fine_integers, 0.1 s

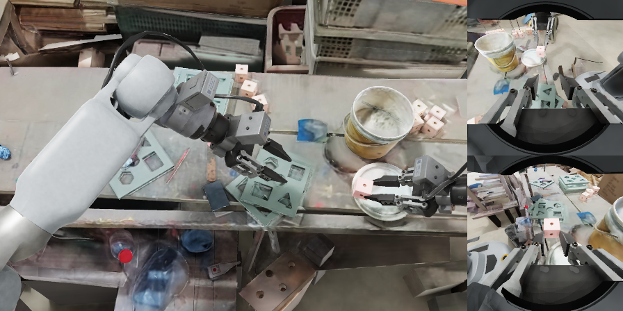R 457 -206 89, 32 78 -54, 93 -38 0, 29. L 483 -37 148, -24 -78 -58, -96 29 0, 45. Camera 107 79 860, 50 -3 -87, -7 -100 0
45736,-20562,8919,-19624,-13197,-10786,2894,48333,-3741,14752,13586,-18408,6983,4512

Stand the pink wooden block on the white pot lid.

48300,-25953,6672,-19808,-13046,-10815,1860,47687,329,15679,14787,-17721,7577,4596
